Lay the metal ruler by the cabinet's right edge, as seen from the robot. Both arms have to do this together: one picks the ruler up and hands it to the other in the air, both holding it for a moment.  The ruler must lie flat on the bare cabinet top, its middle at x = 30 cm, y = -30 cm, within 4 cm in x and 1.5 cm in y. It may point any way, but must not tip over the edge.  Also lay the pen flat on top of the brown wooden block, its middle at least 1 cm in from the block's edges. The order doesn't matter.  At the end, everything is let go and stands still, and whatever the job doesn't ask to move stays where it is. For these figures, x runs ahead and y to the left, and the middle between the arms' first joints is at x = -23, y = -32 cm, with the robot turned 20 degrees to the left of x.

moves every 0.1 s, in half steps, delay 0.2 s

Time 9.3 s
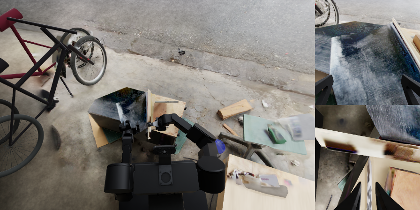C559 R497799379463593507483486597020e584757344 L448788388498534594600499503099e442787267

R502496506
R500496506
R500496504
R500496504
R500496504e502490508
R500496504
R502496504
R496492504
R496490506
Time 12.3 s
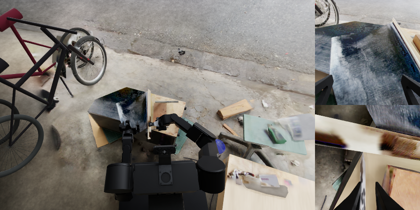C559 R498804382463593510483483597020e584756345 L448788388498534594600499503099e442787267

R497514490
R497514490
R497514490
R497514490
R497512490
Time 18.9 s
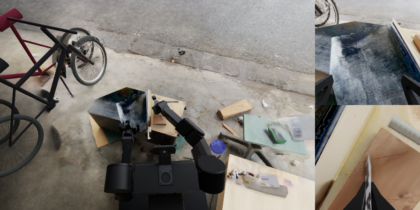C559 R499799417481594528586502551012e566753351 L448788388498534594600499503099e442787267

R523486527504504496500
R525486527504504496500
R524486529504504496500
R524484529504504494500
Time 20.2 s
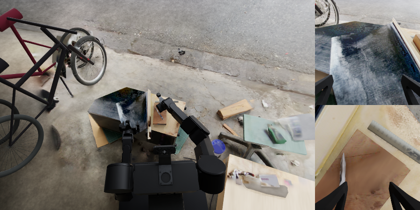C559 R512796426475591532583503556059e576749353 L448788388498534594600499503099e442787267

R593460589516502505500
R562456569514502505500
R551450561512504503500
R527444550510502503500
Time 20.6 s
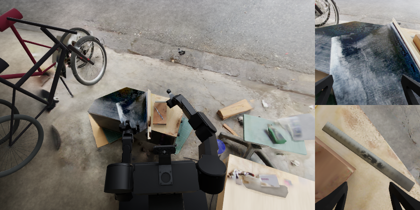C559 R530799437473589537581501558059e584743354 L448788388498534594600499503099e442787267

R514440541510504503500
R506438538510502503500
R504440534510502503500
R504440536510502503500
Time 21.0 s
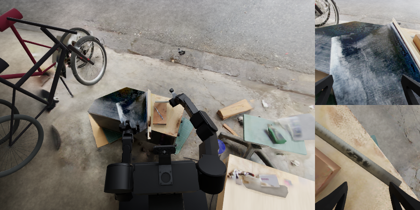C559 R532800439473589537582501558059e584741355 L448788388498534594600499503099e442787267

R502438534510502503500
R505448528508502502500
R503474514
R502496502
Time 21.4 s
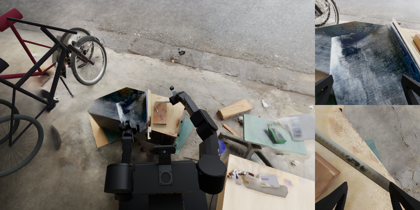C559 R533793443473587541582499557059e584740356 L448788388498534594600499503099e442787267

hold
hold
R494514508
R491532516502500502500
R493552514
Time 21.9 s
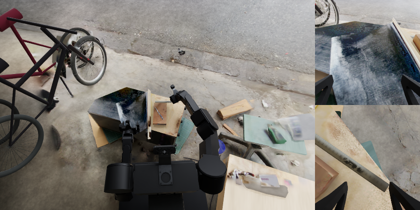C559 R533793444472586542582499557059e584739357 L448788388498534594600499503099e442787267

R488562505
R490556497498500496500
R496546496
R496530496
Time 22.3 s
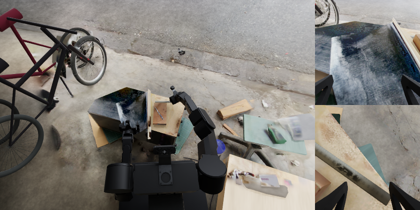C559 R532801446471585543583500556059e580739358 L448788388498534594600499503099e442787267

R492526492
R488518495
R488516495
R488516495
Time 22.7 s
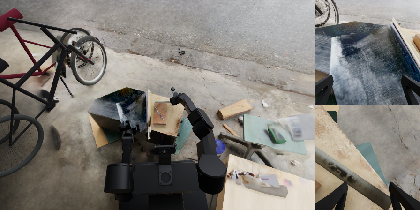C559 R533805446471585544583500555059e578739358 L448788388498534594600499503099e442787267

R490514495
R488510495
R488510495
R488510495
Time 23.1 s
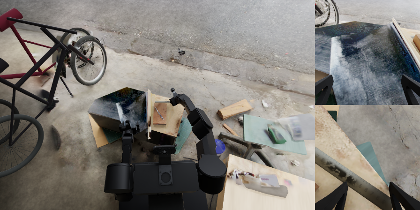C559 R533806446471585544583500555059e577739358 L448788388498534594600499503099e442787267

R488510495
R488510493
R490510493
R490510493
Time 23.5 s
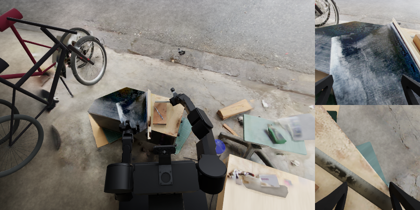C559 R533806447472585544583499555059e577739359 L448788388498534594600499503099e442787267

R496508496
R498508496
R498508496
R498506496
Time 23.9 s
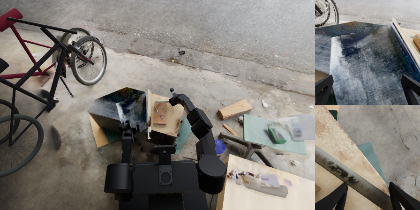C559 R532806446472585543583499556059e576738359 L448788388498534594600499503099e442787267

R498506496
R498506496
R498506496
R498506496
R498506496
R498506496
R497506490500494500500
R497506484500488500500
R499506478498484500494
R505508474498484500494
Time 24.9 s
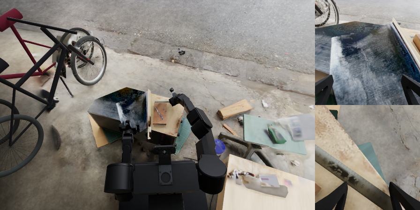C559 R531806446470585543581499559059e576738359 L448788388498534594600499503099e442787267

R509508476500486500493
R517508477500488500500
R515512473498486500494
R514516471498486502500
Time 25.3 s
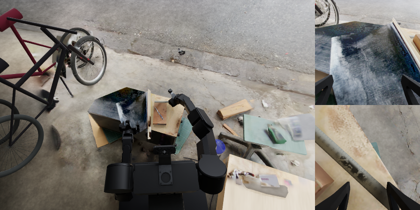C559 R530805443466586539574499568051e578738359 L448788388498534594600499503099e442787267

R514518471498486500494
R516518469498488500500
R514520469498488500494
R512522467498486502500
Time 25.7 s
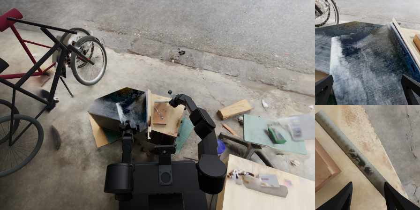C559 R530804440462586535566498575043e581737358 L448788388498534594600499503099e442787267

R514526465496486500494
R516524465496486500500
R516522467498486500495
R516520467498486500500
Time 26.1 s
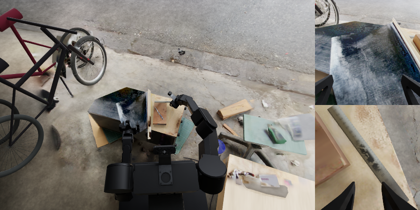C559 R529804436458585531557499582036e583737358 L448788388498534594600499503099e442787267

R514520469498488500495
R514520471498490500500
R513520477496494500500
R515518483
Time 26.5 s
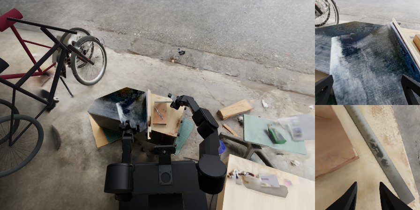C559 R529804433455585527550498587030e584736357 L448788388498534594600499503099e442787267

R515518487
R513516487
R513516487
R513516487
R513516487
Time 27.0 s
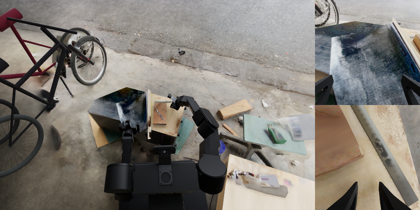C559 R529804432455586526548498587030e585736357 L448788388498534594600499503099e442787267

R507516486
R499518486
R499514488
R498506494
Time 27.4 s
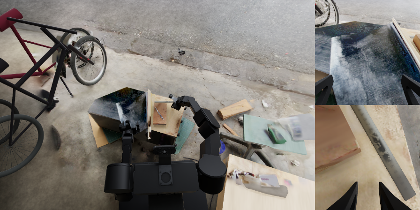C559 R531806431456586526549499587030e586737357 L448788388498534594600499503099e442787267

R498504496
R500504498
R500504498
R500504498
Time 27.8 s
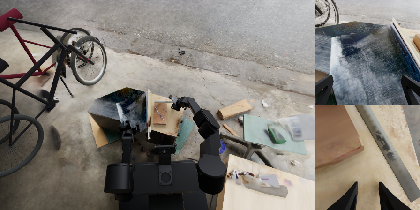C559 R531806431456586525549500587030e587738356 L448788388498534594600499503099e442787267

R500504498
R500504498
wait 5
R500482498
R498460498
R499436510504504502507
R501412526506510502507
R496428540506522504511
R489450553506532506507
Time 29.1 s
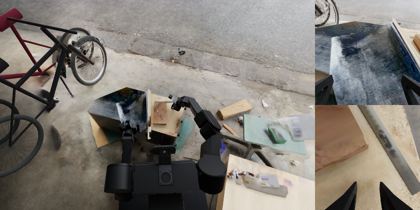C559 R532799431458587526555502583037e589738355 L448788388498534594600499503099e442787267

R485470553502536506510
R475478549500536506507
R476484543498532506508
R486484541498530506505
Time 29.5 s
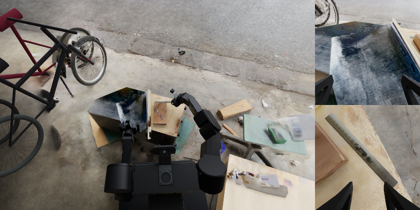C559 R531797439464586536575504566048e586739355 L448788388498534594600499503099e442787267

R494494534500520504500
R493498526502508502500
R497490520
R499478518
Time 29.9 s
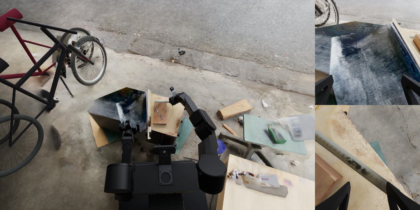C559 R530800442466586538582507557051e582740356 L448788388498534594600499503099e442787267

R497470520506500500500
R495470520506500500500
R495470520
R495470518
R497470518
R495474516
R495474516
R495474516
R499476516
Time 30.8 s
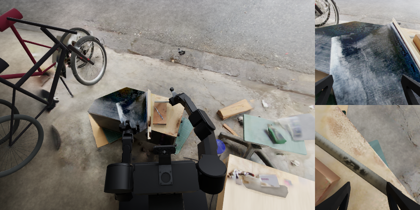C559 R530801442467586538582507556051e581740357 L448788388498534594600499503099e442787267

R501478514
R501486510
R502494504
hold
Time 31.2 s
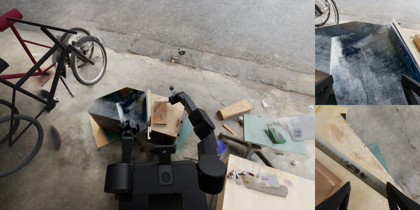C559 R529798444467586539582507556051e580739357 L448788388498534594600499503099e442787267

hold
hold
hold
hold
hold
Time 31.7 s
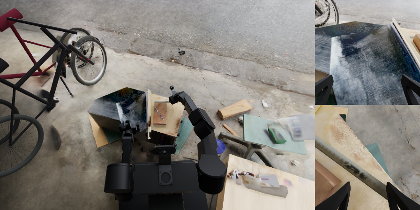C559 R530798444466585540582506556051e580739358 L448788388498534594600499503099e442787267

hold
R502514502
R502528502
R500538500
R498538498
R500528498
R502520498
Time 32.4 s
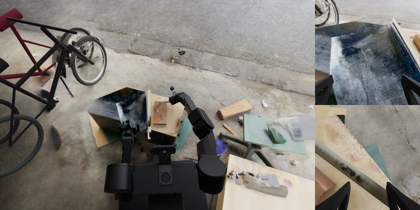C559 R530803445466585540583507556051e578739358 L448788388498534594600499503099e442787267

R500514498
R496514496
R494514496
R496514496
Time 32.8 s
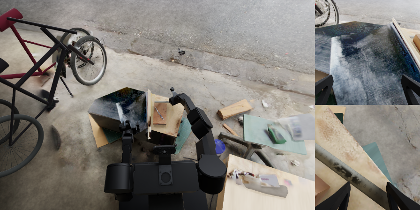C559 R531805445466585540583507555051e576738359 L448788388498534594600499503099e442787267

R496510496
R496508494
R496508494
R494508494
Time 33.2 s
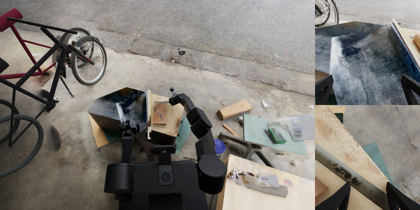C559 R530806446466585540583507555051e575738359 L448788388498534594600499503099e442787267

R496508494
R496508494
R496508494
R496508494
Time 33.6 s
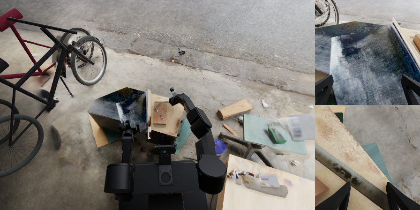C559 R530806446466585540583507556051e575738359 L448788388498534594600499503099e442787267

R496508494
R496508494
R496508494
R496508494
R496508494
R496510492500496500500
R497514490
R499514486498492500500
R501514480498488500500
R509514480498490498500
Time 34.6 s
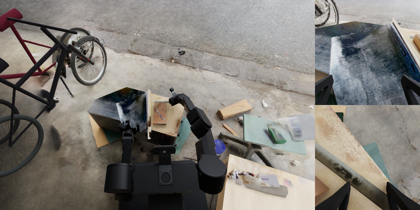C559 R529806445465585539581506559052e575738359 L448788388498534594600499503099e442787267

R513514479498490498500
R517514479498490500500
R523514479498490500500
R525518477498490498495
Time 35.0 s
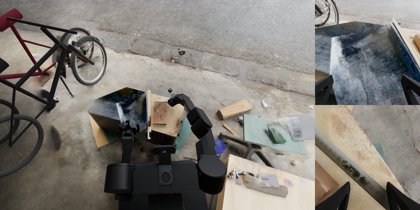C559 R528805442461585536575506566052e576737359 L448788388498534594600499503099e442787267

R521518477498490500495
R519520475498488500495
R519522473496488500500
R523520473496488498500
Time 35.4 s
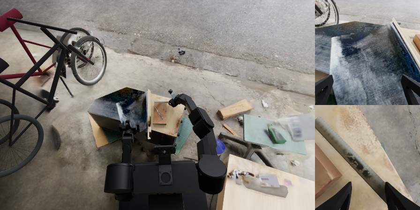C559 R528805440458585533569506572047e579737359 L448788388498534594600499503099e442787267

R525518477498488498500
R525518477498488498494
R525520475498488496494
R525520475498488496494
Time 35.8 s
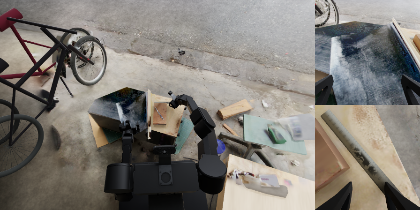C559 R528805437454584528561506579042e580737359 L448788388498534594600499503099e442787267

R525520475498488496500
R525520477498488496495
R525518477498486496500
R525518477498488494495
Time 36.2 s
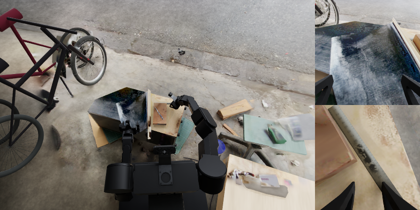C559 R529805434452584525553505584037e582736358 L448788388498534594600499503099e442787267

R529518482498490494500
R527518481498490494500
R527518485498494494500
R526512495500500496500
